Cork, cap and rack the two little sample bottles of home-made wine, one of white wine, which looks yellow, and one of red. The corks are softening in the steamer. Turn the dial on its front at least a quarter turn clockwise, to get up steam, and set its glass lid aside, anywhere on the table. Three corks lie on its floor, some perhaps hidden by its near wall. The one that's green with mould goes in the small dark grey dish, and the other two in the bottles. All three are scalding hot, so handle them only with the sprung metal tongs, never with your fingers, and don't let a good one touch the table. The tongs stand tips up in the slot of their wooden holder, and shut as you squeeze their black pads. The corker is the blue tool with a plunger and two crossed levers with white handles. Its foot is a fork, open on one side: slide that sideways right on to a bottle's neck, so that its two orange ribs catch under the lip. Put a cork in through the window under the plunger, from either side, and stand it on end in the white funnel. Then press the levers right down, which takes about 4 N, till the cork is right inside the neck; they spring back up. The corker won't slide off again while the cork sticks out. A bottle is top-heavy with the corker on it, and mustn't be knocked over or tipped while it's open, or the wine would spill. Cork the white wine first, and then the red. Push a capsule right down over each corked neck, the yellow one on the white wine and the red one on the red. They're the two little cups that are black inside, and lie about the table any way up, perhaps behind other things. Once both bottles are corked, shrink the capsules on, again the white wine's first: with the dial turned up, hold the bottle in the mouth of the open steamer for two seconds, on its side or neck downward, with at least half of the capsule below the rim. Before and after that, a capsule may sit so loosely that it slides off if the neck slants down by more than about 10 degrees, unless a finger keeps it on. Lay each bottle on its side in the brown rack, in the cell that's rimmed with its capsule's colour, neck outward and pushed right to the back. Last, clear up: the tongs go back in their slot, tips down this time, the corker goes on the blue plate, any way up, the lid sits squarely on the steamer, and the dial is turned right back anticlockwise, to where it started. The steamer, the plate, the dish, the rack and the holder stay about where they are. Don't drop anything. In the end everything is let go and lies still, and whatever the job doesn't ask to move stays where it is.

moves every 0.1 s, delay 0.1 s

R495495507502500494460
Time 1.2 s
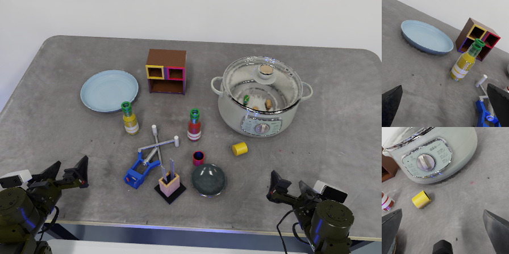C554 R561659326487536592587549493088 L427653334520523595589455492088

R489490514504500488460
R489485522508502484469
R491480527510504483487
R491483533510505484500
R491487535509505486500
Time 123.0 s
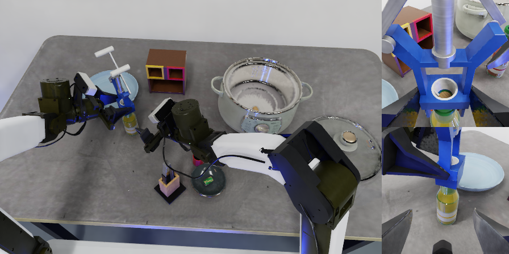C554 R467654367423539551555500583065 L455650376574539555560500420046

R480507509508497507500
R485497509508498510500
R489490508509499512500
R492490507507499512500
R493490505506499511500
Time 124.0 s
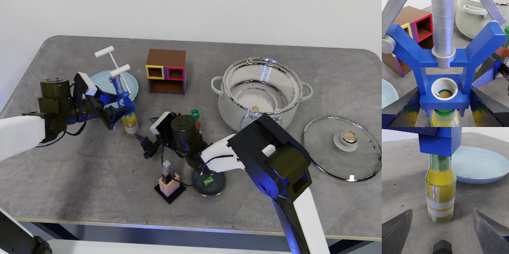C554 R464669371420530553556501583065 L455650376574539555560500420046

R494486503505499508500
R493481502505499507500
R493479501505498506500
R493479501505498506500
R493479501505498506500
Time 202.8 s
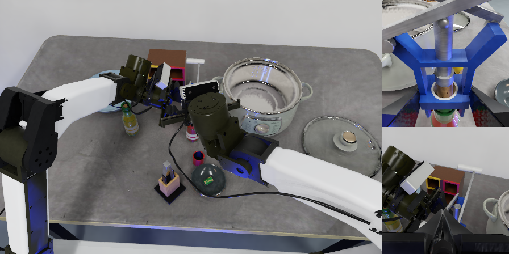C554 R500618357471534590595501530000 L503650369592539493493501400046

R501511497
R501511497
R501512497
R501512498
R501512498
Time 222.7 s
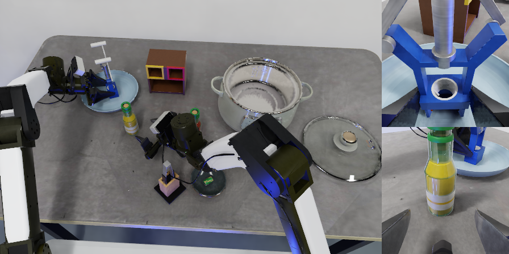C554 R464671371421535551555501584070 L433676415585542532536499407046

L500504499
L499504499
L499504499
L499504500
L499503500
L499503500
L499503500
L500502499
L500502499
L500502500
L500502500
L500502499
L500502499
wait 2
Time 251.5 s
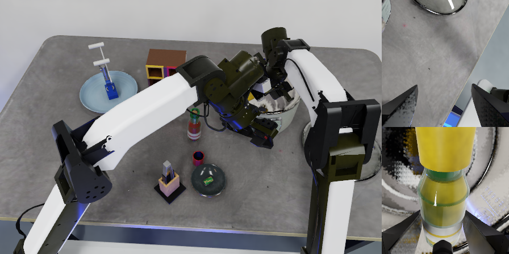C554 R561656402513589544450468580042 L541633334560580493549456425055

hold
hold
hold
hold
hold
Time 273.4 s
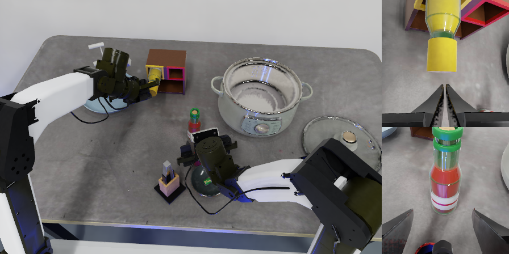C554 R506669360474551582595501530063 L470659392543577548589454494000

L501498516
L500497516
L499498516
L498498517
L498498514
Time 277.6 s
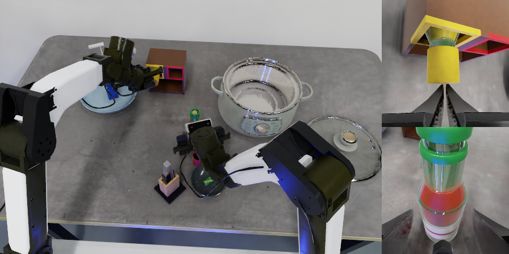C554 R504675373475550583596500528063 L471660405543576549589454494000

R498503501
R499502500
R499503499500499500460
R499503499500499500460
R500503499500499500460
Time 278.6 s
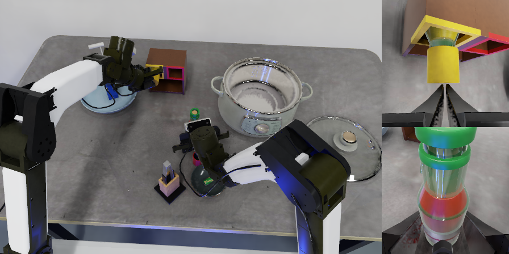C554 R503675374474548584596501529042 L471660405543576549589454494000

R501503499
R501503499
R501503499
R501503499
R501502499
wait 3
R500488499 L498497485501502499500
R500475499 L496494471501504499500
R499477501 L497496475500503500500
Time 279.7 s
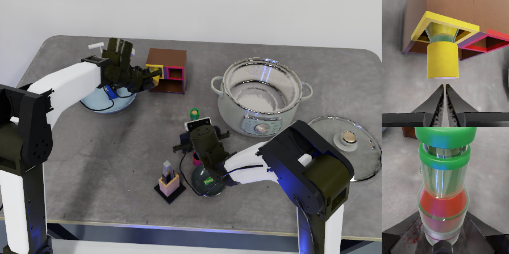C554 R504675373475552582596499529042 L471659402543575550588454493000

R496465505504500503490 L502504480500510498540
R494451508505499505490 L505511478501517496540
R494450511504497504490 L506510476502521495540
R495460512502495502490 L507507478504521495524
R497471510499494500490 L509507478505521495510
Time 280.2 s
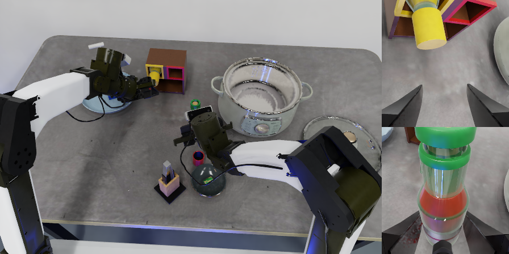C554 R504666372474557578595499532042 L471659393557569544582449474048

R497471509498493500490 L509507478505522495500
R496468511499493502490 L509506478506522495500
R495469511500493502490 L509506478507521495500
R495471511499493502490 L509507477507521495500
R495471511499492502490 L509506478508521495500
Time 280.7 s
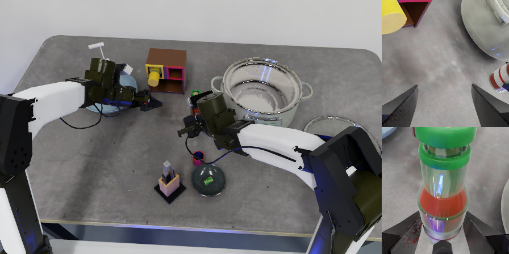C554 R505661374469567567591500542042 L475660384575559530564448444054

R496470512499492503490 L509506478508520495500
R496471512499492503490 L510507477507520494500
R495472511499492503490 L510507477507520494500
R494473511499492503490 L510507477508520494500
R495473511499492504490 L510508476508520495500
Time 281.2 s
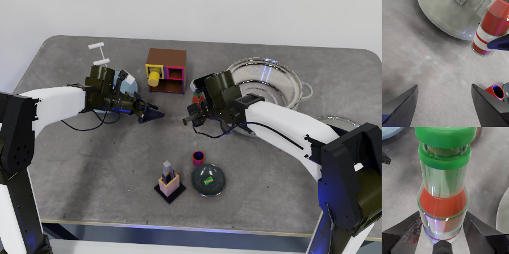C554 R506655376463575555586506551042 L478661377587548515539454420054

R495473511498492504490 L511507476507520495500
R495473511498492505490 L511507476507520494500
R495473511499492505490 L513505477508520494500
R495474511499492506490 L513505477509519494500
R495474511499491506490 L513505477509519494500
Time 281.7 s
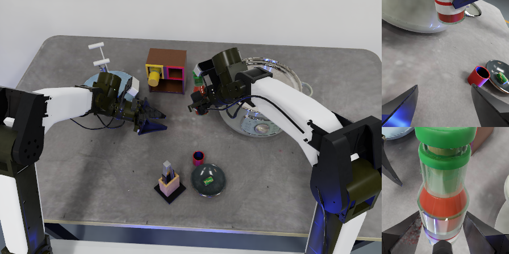C554 R507649379455579541580515558042 L483663368592539496510468406054

R495474510499491507490 L514507477508520494500
R495474509498492507490 L514508478508520495500
R495474510498492508490 L514510477507520496500
R495475509499492508490 L514510478507519496500
R495477508500492508490 L513511479505518496500
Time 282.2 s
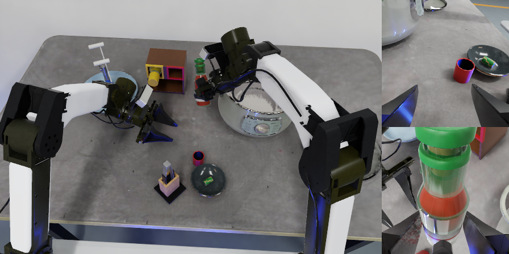C554 R507643382446580527573528563042 L489667361590536475478487403054

R494478507500493508490 L511509482503516496500
R494479507501494508490 L508507484500513497500
R494483506503496506490 L503503487498508498500
R494483506504496505490 L502503489497506499500
R493483507504496506490 L503504490497506499500
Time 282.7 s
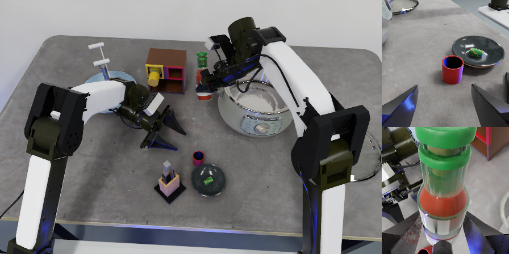C554 R508640383440578518567537564042 L493671357585535460458498409054

R494482507504496506490 L504505489497507499500
R495483507504496506490 L504505488497507500500
R495483506504496506490 L503505489497507500500
R494483506504496506490 L502505490496506500500
R494485506504497505490 L500504490495504501500
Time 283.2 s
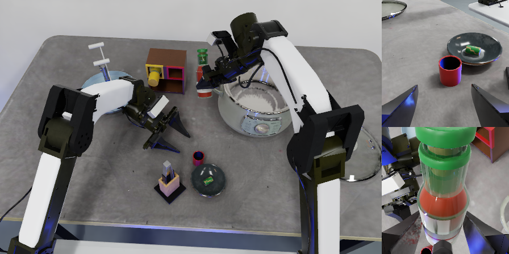C554 R508638384437576514564541565042 L496673356581535453449504414054

R494487505505497505490 L498501491494502501500
R494487505505498505490 L498500493494501501500
R494487506506498504490 L498500493494500502500
R494487506506498504490 L498500494494500502500
R495490505505498503490 L498500494494500502500
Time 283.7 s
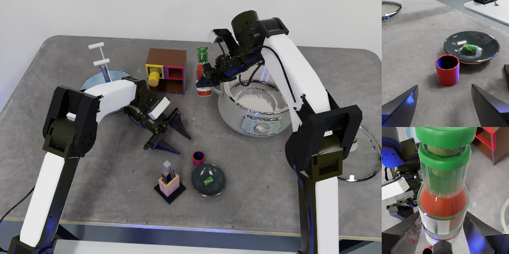C554 R507636384435575513562542566042 L496674355580534451447504416054

R496494502503499502490 L499500494495500501500
R498496501 L500500497
R499498500
hold
hold
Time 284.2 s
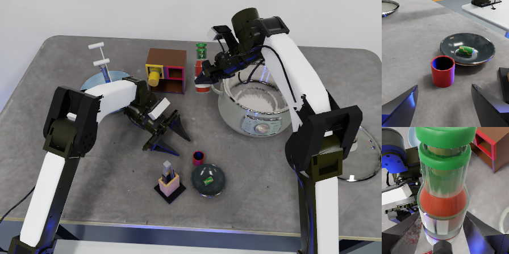C554 R507635385434573515561541568042 L495674353579534450446500416054

hold
hold
hold
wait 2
L508504496
L516508492
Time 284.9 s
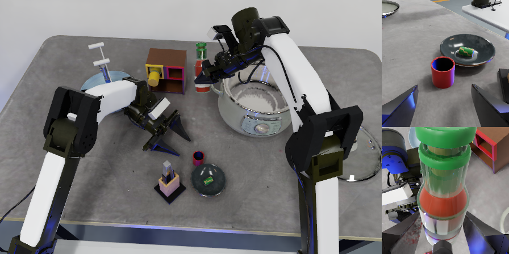C554 R506634385434573515560541569042 L496674353580533449447499415054

L514505495
L513502498502499498500
L511502498502499498500
L511503498
L511501497
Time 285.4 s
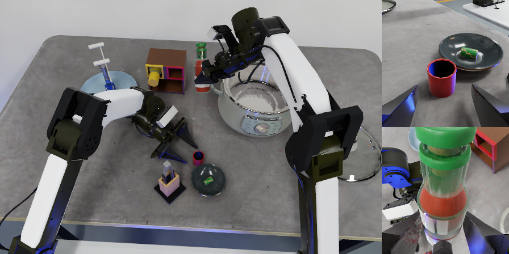C554 R506634385434573515561541568042 L502678349580532449446499416054

L509500498
L508499499
L506498501
L505499500
L505499499
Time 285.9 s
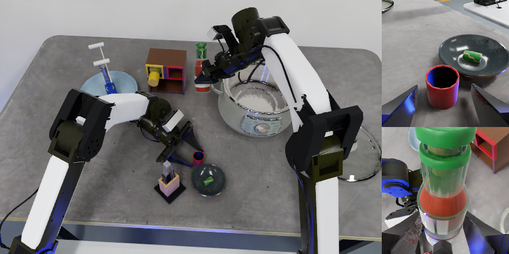C554 R506634385434573515561541568042 L505679347580533449446499416054

L507499499
L506498500
L503498501
L501497502
L500497502501499499493
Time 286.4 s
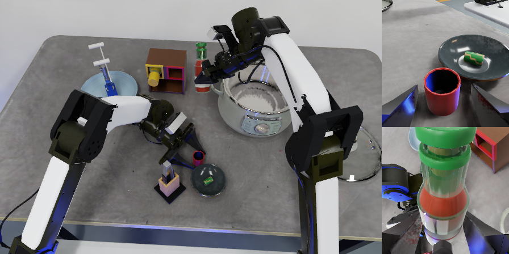C554 R506634385434573515561541568042 L507680346580533449446499416054

L500497502502499499493
L501497503502500499486
L501497502501500499486
L500498501500500499486
L499500501500500500486
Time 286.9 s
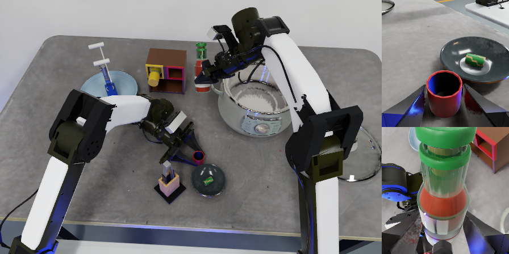C554 R506634385434573515561541568042 L507679347580532450447500415035

L500500500500500500486
L500500500500500500493
L500501500500500500493
L500501500500500500493
hold
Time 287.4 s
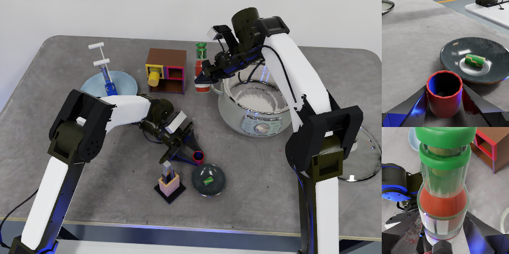C554 R506634385434573515561541568042 L507679346580532450447500415033

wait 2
L500486500
L500471500
L497461504507499498490
L494459508513498496490
L491466510517498496490
L489473512519498496490
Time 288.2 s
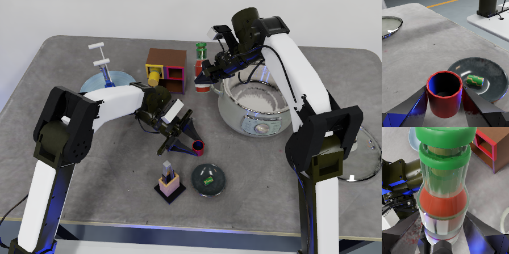C554 R506634385434573515561541568042 L506665348582533454448511415033

L490476512520498496490
L491475513521498496490
L492474514521497496490
L492474514521497496490
L493475515522497496490
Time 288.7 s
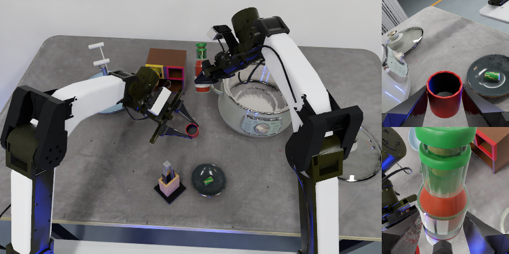C554 R506634385434573515561541568042 L502652354587537468454540421033

L493475515522497496490
L494474515522497497490
L495474516521497497490
L495475516521497496490
L495476516521497496490
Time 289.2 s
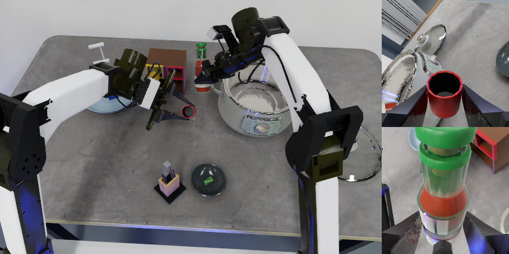C554 R506634385434573515561541568042 L500639362592537485462570440033

L496475517522497497490
L497474517522497497490
L497475517522497496490
L498474518522496496490
L499475517522496496490
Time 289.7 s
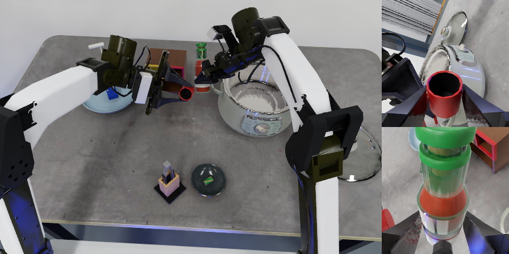C554 R506634385434573515561541568042 L499629369595532498469587462033

L499475517522496496490
L499476518522496496490
L499476519522496496490
L499477519522496495490
L500477519522496495490
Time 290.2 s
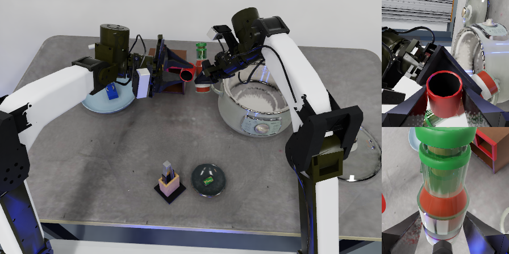C554 R506634385434573515561541568042 L500618376597522511478597492033

L501478519522496495490
L502480519521496496490
L502479520522496495490
L502479520523496495490
L502480520522496494490
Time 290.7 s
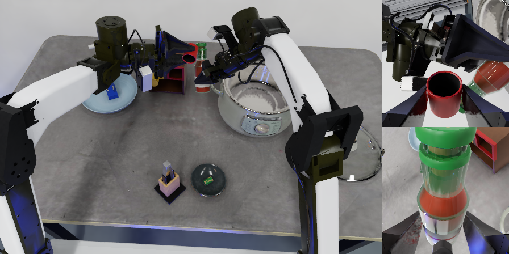C554 R506634385434573515561541568042 L501610384598509518487596523033

L503480519522496494490
L503482519522496494490
L503484519522495494490
L504486519522495494490
L504486519522495494490
